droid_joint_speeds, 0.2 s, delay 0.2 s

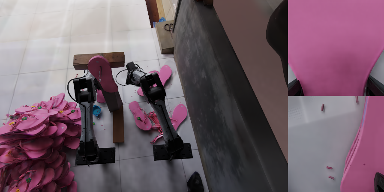R joints 22 151 109 -31 6 35, 512 -25 82, 31 0 -95, -23 -97 -8, 97. L joints 5 168 131 -55 1 -1, 502 251 21, -2 -1 -100, 11 -99 1, 72. Camera -112 -48 1089, 46 -3 -89, -6 -100 0

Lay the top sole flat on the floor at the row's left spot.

[-0.03, 0.02, 0.04, -0.14, 0.09, 0.23, 0.00, 0.00, -0.01, -0.01, 0.00, 0.00, 0.00, 0.60]
